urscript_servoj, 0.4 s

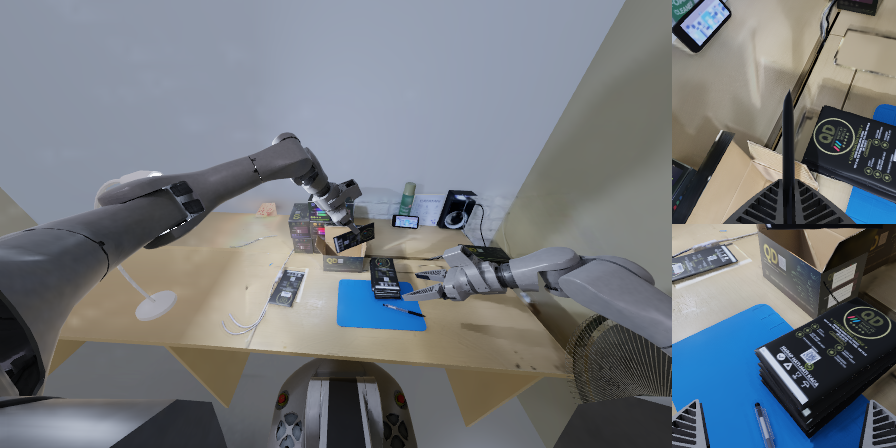R joints -97 -57 22 -123 32 -42 48, 304 -235 131, 44 59 -68, 78 -63 -4, 110. L joints -4 31 69 -93 -41 64 -33, 487 -54 231, 30 -49 -82, -93 -34 -15, 4. Base. Camera -114 24 644, 84 0 -54, 0 -100 0
servoj([-1.6990, -1.0017, 0.3757, -2.1478, 0.5563, -0.7399, 0.8364]) # right
rq_move(20) # right
servoj([-0.0734, 0.5489, 1.1978, -1.6288, -0.7150, 1.1154, -0.5787]) # left
rq_move(246) # left
set_base([0.000, 0.000, 0.0000])

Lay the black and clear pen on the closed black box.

servoj([-1.5064, -1.2552, 0.1256, -2.0568, 0.4991, -0.6600, 0.9920]) # right
rq_move(16) # right
servoj([-0.2224, 0.5507, 1.4021, -1.7167, -0.5555, 1.1327, -0.6368]) # left
rq_move(255) # left
set_base([0.000, 0.000, -0.0002])
